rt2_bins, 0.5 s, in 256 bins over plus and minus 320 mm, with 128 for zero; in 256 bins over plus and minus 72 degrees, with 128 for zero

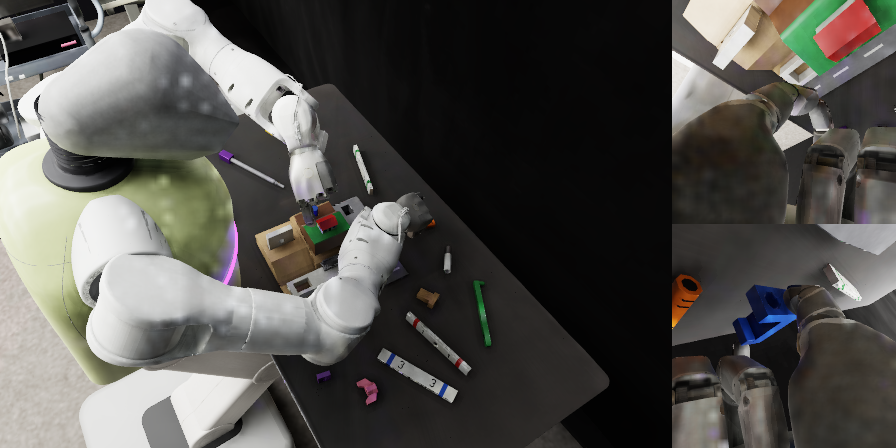R 603 -13 57, 24 46 -85, -95 28 -12, 51, tips -46 -63 203, -43 -123 202, -20 -74 103, 1 -77 96, 20 -84 87. L 349 -1 181, 7 -8 -99, -3 -100 8, 0, tips -37 89 190, -37 95 190, -20 74 102, 0 76 96, 18 82 86. Camera 68 -598 1023, 30 52 -80, 86 -50 0

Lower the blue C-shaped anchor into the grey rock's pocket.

0 117 126 135 152 170 129 239 128 128 128 128 128 128 128 128 128 128 128 128 128 128 128 128 128 128 128 128 128 254 128 128 128 128 128 128 128 128 128 128 128 128 128 128 128
